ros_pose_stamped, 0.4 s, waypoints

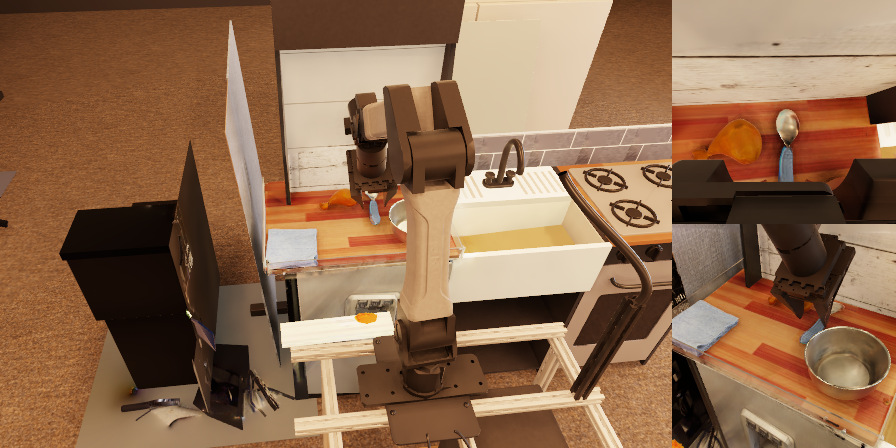R 399 8 40, 46 -12 -88, -7 -99 10, 44. Camera -415 188 711, 75 -9 -66, -12 -99 0
pose: {position: {x: 0.3994, y: 0.0075, z: 0.0403}, orientation: {x: 0.970, y: -0.019, z: 0.237, w: 0.058}}
gripper: {position: 0.0441}

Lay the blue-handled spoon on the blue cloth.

pose: {position: {x: 0.4201, y: 0.0040, z: 0.0319}, orientation: {x: 0.966, y: -0.017, z: 0.251, w: 0.054}}
gripper: {position: 0.0437}
